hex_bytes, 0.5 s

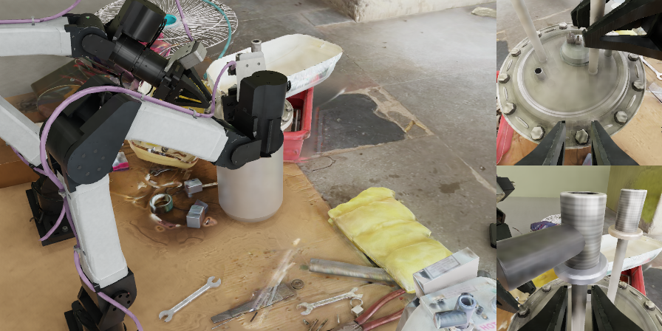R -13 560 1037, -21 4 98, 98 -6 21, 17. L -86 595 1061, 84 54 -10, -14 4 -99, 19. Camera 859, 0 58 82, 100 0 0

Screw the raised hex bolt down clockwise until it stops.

800800800800800800FFF7E08147D2B6B7C75D8C8F
